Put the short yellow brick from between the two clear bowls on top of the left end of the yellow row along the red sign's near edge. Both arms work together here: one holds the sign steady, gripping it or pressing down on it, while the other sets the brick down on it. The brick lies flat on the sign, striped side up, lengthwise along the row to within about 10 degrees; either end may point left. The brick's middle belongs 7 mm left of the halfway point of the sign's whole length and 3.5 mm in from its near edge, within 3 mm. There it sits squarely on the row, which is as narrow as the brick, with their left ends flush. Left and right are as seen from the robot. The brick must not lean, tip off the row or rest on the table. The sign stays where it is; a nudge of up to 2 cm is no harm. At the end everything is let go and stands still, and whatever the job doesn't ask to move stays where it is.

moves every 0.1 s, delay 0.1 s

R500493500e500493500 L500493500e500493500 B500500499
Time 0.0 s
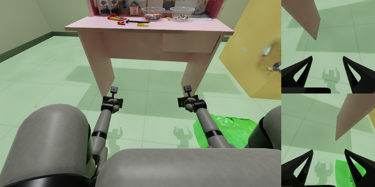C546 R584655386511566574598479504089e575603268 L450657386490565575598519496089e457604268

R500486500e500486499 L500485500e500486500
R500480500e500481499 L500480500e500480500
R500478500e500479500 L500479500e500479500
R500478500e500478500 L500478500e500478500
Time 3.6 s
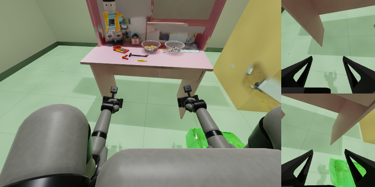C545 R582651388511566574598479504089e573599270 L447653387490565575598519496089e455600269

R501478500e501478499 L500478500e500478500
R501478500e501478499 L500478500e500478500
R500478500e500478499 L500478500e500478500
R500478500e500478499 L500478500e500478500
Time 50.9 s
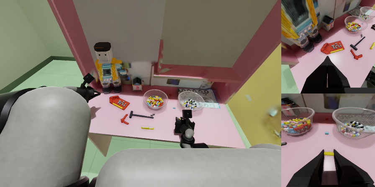C546 R559649341498543590600500502026e567608214 L440618364559561553567500425000e410542261

R500499500500500500475
R500499500500500500475
hold
R498495499497493499490
R497490499493487499490
R498491499491484497490
R497492501491484496490
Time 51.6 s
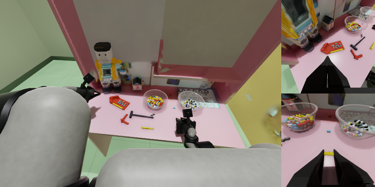C546 R559648339490551586599499512026e572607215 L440618364559561553567500425000e410542261

R496494501491485496490
R496494501491485496490e540489521
R496493501491485496490e542486524
R498493501491484495490
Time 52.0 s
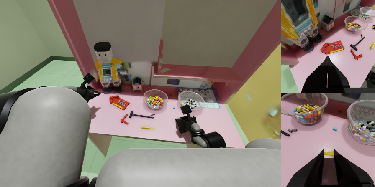C546 R558648338476563573594498533026e584605220 L440618364559561553567500425000e410542261

R496493501491484496490
R496494500491484496490
R497494501491485495490
R497495500490485495490
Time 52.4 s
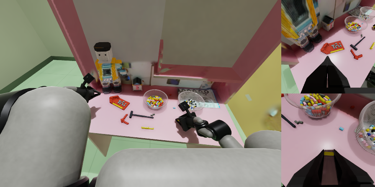C546 R557647338466575557585498552026e597599231 L440618364559561553567500425000e410542261

R497497500488489492490e525478540
R499497501488493489490e519479544
R500494503490494487490
R503494505490494487490
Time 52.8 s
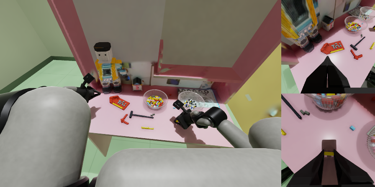C546 R554648335467587537576501565026e605592245 L440618364559561553567500425000e410542261

R502494505490494487490
R502494506490495487490
R498493506490494488490
R497493506490494488490e493475546
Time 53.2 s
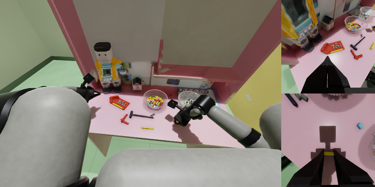C546 R554649333482597517571500571026e605586262 L440618364559561553567500425000e410542261

R499492507491495488490e490473545
R499492508491495488490
R499495509494497490490
R497498507495499493490
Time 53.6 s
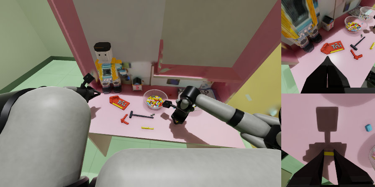C546 R554649333498600501565501576026e602577277 L440618364559561553567500425000e410542261

R498499505498500496490
R499497505
R500496503
R501497503
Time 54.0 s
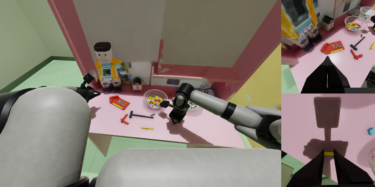C546 R553649334502600497565501576026e598574283 L440618364559561553567500425000e410542261

R500497503
R500497503
R500498502
hold
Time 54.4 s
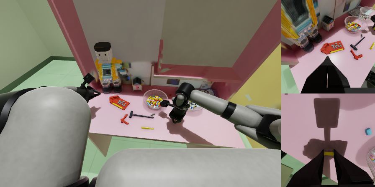C546 R553649334503600497565500576026e598574283 L440618364559561553567500425000e410542261

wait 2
R500501500
R500502500
hold
R499502500
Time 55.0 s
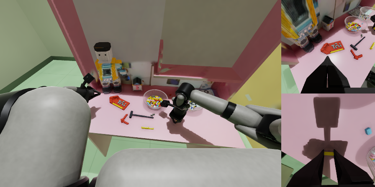C546 R554649334503600497565500576026e598574283 L440618364559561553567500425000e410542261

R499503500e502491503
R499503500e502489504
hold
R502500502
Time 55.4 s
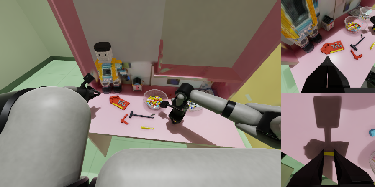C546 R553650334503600497565501576026e598572284 L440618364559561553567500425000e410542261

R500502500
R501503500e501489504
R501503500e501487505
R500500500
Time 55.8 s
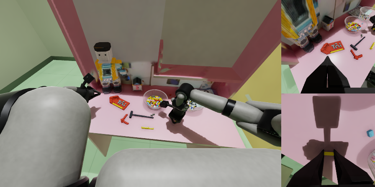C546 R553650335503600498565500576026e598570285 L440618364559561553567500425000e410542261

R500500500
hold
hold
R500501499500500500516
R500500499499500500516
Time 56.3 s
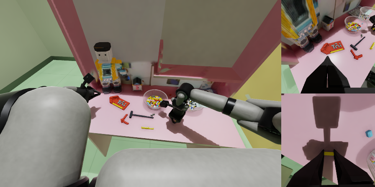C546 R553650335503600498565500576026e598569286 L440618364559561553567500425000e410542261

R500500499500500500515
hold
hold
R498500499
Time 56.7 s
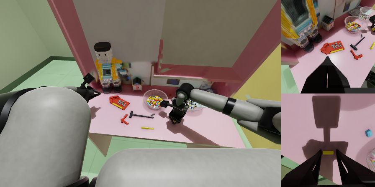C546 R553650335503600498565499576041e599568285 L440618364559561553567500425000e410542261

hold
R499496499504500506500
R499492499509499512500
R505495499510500513500
R508498500510501512500
R505499499510501513500
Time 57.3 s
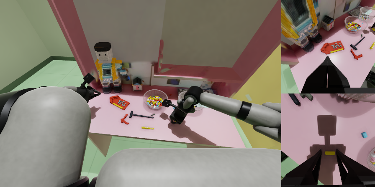C546 R551648335487599510564500577041e606565279 L440618364559561553567500425000e410542261

R505499499511500513500
R506499499511500512500
R505499498511500512500
R504499499511500513500
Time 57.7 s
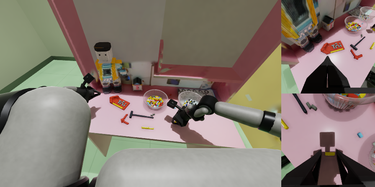C546 R551648335468591526564500577041e614561269 L440618364559561553567500425000e410542261

R505500499510500513500
R505500498510500512500
R503499498511499512500
R503500497511499512500
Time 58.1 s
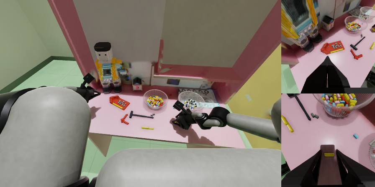C546 R551647336452577541565500576041e618559262 L440618364559561553567500425000e410542261

R505501497510500512500
R505502497510500512500
R503501498511499512500
R503501498511499513500
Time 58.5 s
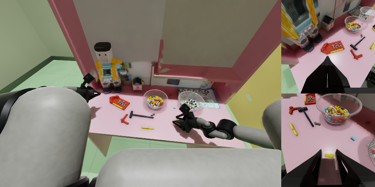C546 R552646336439559553565500576041e620561257 L440618364559561553567500425000e410542261

R502501497511499513500
R501502497506499507500
R498501497
R499498501
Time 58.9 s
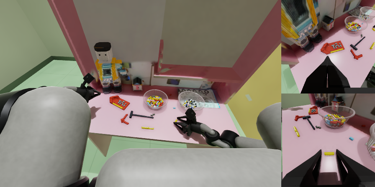C546 R553647335432544559566501575041e619565254 L440618364559561553567500425000e410542261

R499498501
R499498501
R499498501
R500498502
R500498502
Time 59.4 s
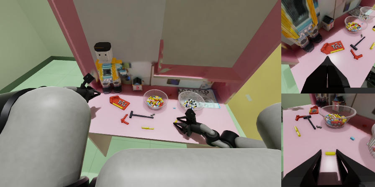C546 R552647334432544558565501576041e619565254 L440618364559561553567500425000e410542261

R500498502
hold
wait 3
R501502502
R501504503500501500500
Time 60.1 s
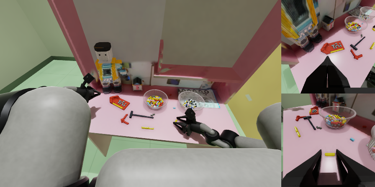C546 R552647335431544558565500576041e619566254 L440618364559561553567500425000e410542261

R501504502
R500503500
R500503499
R500504499
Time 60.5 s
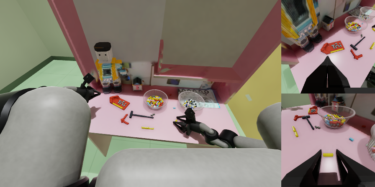C546 R553647336432543559565500576041e618567254 L440618364559561553567500425000e410542261

R500504498
R500503498
R499504497
R499505497
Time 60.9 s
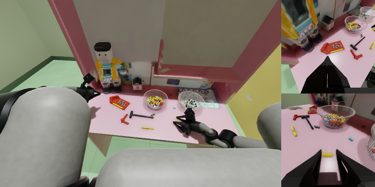C546 R553648337432543559565499576041e618568254 L440618364559561553567500425000e410542261

R500505497
R500505497
R500500500
R500500500500500500500
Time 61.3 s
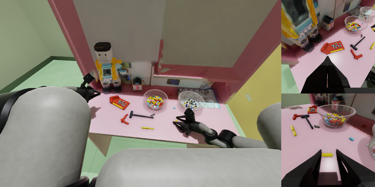C546 R553649337432543559565499576041e618568254 L440618364559561553567500425000e410542261

hold
hold
R500501498499500500460
R500501498499500500460
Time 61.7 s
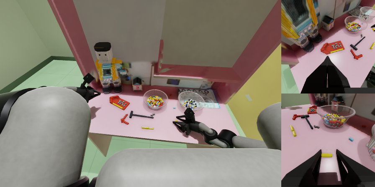C546 R553649337432543559565499576034e618568255 L440618364559561553567500425000e410542261

R500500498500500500474
R500500499500500500475
R500500499500500500476
R500500499500500500475
R500497499495501495490
R500494499490502490490
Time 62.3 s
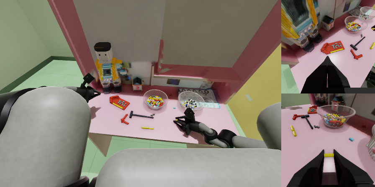C546 R552649337432544558565499576025e618568255 L440618364559561553567500425000e410542261

R502495499487502486490
R505495503489502486490
R503494505490502487490
R501494504490502487490
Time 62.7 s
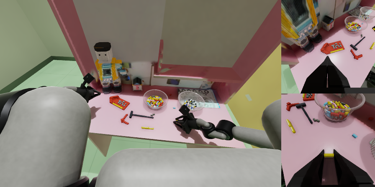C546 R553649335443566549566501575025e619561258 L440618364559561553567500425000e410542261

R500494504490501487490
R497494505490501487490
R497493505490501487490
R496493504490501488490
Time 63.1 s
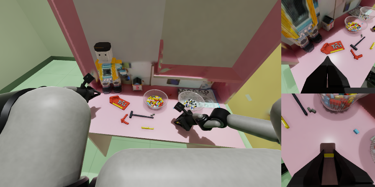C546 R554649335459583537567500575025e618560263 L440618364559561553567500425000e410542261

R496493504490500488490
R495495504490500488490
R497496504490501487490
R497496503490501487490
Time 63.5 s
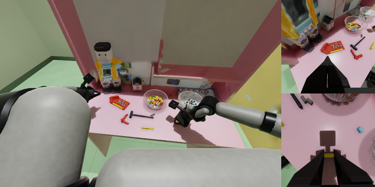C546 R554649334475594522567500574025e613563271 L440618364559561553567500425000e410542261

R496496503490500488490
R496497504490500488490
R496498504492500490490e479511520
R494499503494499493490
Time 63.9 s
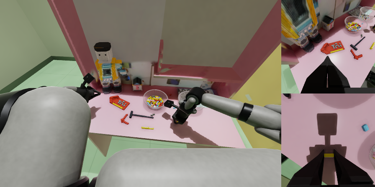C546 R554650334493600506568500574025e606567279 L440618364559561553567500425000e410542261

R497499503497500496490
R499497505
R500497503
R501497503
